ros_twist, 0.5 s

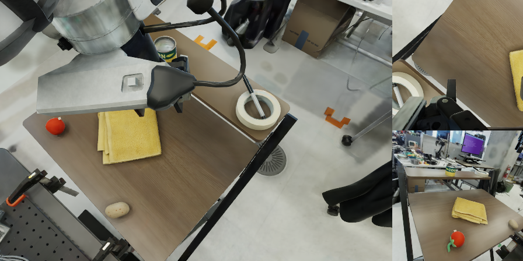R 591 -87 355, 13 -17 -98, -62 76 -21, 63. Camera 460 -276 710, 35 29 -89, 65 -76 0

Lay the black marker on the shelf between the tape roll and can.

twist: {linear: {x: 0.092, y: -0.037, z: -0.037}, angular: {x: -0.01, y: -0.07, z: 0.24}}
gripper: {position: 0.055}
